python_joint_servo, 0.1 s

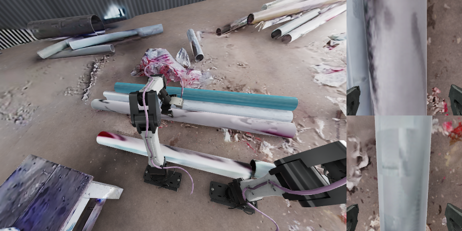R joints -66 98 74 -53 7 25, 129 -507 123, -2 -25 -97, -100 2 1, 90. L joints 11 115 94 -71 18 103, 376 193 116, 3 -31 -95, -100 2 -4, 90. Camera -80 1 733, 54 24 -81, 24 -96 -12
right.servo_j([-1.156, 1.710, 1.289, -0.921, 0.119, 0.428])
right.gripper.move(0.090)
left.servo_j([0.194, 1.999, 1.633, -1.233, 0.317, 1.798])
left.gripper.move(0.090)

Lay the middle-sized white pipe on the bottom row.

left.servo_j([0.231, 1.829, 1.452, -1.319, 0.241, 1.819])
